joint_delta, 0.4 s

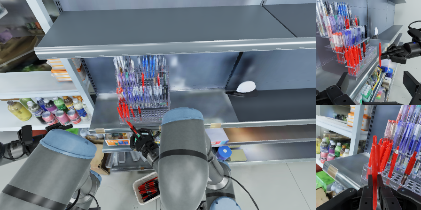R joints -8 -117 -151 77 42 -5, 381 47 798, 82 55 -14, 57 -79 22, 9. L joints -19 -75 -125 -146 47 169, 326 290 884, 41 -89 -18, -91 -42 0, 88. Camera -44 -58 1525, 62 -3 -78, -5 -100 -1

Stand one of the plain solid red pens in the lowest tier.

R523598446576430538491 L500500500500500500501
